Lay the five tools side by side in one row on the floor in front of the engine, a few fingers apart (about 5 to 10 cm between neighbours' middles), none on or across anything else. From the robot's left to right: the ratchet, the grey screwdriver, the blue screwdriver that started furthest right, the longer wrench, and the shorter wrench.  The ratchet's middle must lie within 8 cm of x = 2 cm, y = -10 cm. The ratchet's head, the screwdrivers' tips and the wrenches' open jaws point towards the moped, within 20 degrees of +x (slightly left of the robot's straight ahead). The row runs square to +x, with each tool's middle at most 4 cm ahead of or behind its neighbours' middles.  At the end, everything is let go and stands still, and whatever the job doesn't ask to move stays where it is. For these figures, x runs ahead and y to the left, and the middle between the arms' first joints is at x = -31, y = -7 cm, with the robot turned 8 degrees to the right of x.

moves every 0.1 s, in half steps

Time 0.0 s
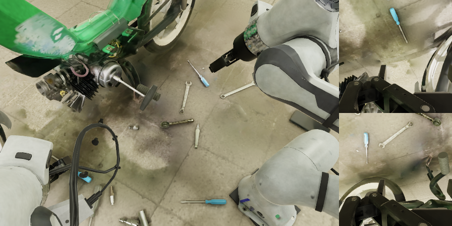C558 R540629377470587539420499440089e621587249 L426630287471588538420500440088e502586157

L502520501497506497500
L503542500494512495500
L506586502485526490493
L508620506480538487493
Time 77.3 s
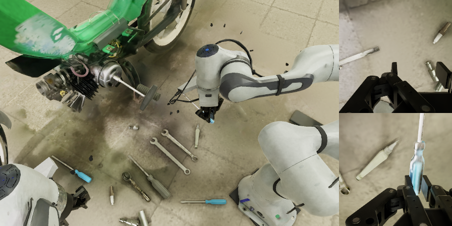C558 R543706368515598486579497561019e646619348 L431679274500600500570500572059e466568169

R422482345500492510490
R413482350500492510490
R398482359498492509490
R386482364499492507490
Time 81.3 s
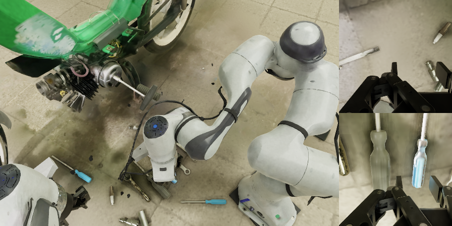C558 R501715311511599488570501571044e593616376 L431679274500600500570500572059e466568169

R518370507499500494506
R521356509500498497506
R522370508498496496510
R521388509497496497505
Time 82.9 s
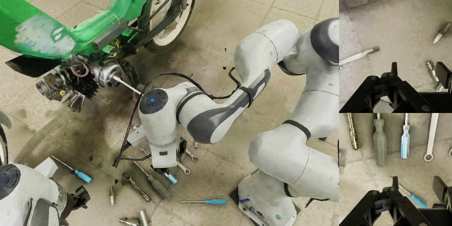C558 R503689313513598488570499572054e601609372 L431679274500600500570500572059e466568169

R499500494
R499500494
R499500494
R499502494
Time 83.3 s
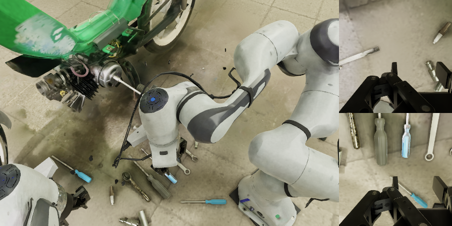C558 R503688312513598487569500572054e602610372 L431679274500600500570500572059e466568169

R500502497
hold
hold
hold
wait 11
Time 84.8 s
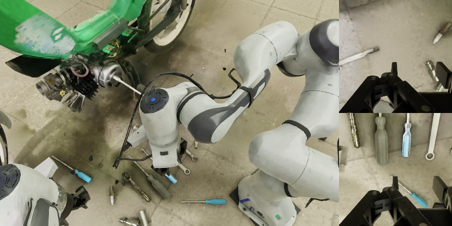C558 R504689312513598487569500572054e602611373 L431679274500600500570500572059e466568169

hold
hold
hold
hold
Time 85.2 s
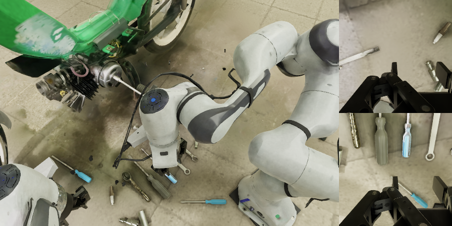C558 R503689312513598487569500572054e601611373 L431679274500600500570500572059e466568169

done
